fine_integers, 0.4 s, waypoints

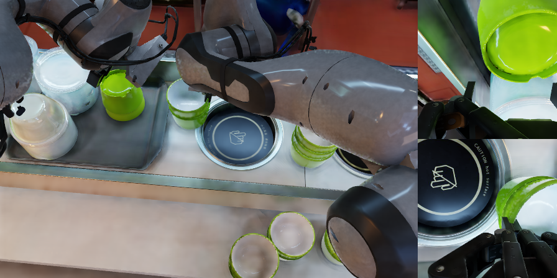R 593 20 213, 0 13 -99, -3 99 13, 4. L 636 291 236, 19 41 -89, -93 38 -2, 88. Camera 57 -27 961, 48 4 -88, 8 -100 0
59311,1951,21252,-522,31315,2121,396,63563,29091,23590,-15246,22501,3408,8838

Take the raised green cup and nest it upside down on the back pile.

57317,1787,31252,-488,30973,5470,0,60737,26851,32590,-15706,23953,-421,8880
